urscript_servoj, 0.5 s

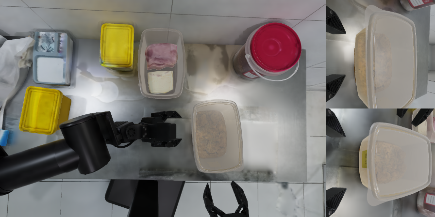R joints 51 -66 31 -126 -29 -7 -32, 159 -196 66, 66 29 -69, 41 -91 0, 89. L joints -1 45 -43 -123 13 37 -22, 295 13 71, 25 -67 -69, -94 -34 0, 75. Camera 292 103 699, 8 -2 -100, 34 -94 4
servoj([0.8920, -1.1529, 0.5379, -2.2042, -0.5075, -0.1191, -0.5581]) # right
rq_move(34) # right
servoj([-0.0217, 0.7890, -0.7502, -2.1498, 0.2203, 0.6542, -0.3823]) # left
rq_move(68) # left

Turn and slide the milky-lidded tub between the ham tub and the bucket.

servoj([0.7046, -0.9965, 0.5680, -2.1420, -0.5200, 0.0425, -0.4655]) # right
rq_move(32) # right
servoj([0.5594, 1.0188, -0.4243, -2.1577, 0.3427, 0.1742, -0.1120]) # left
rq_move(56) # left
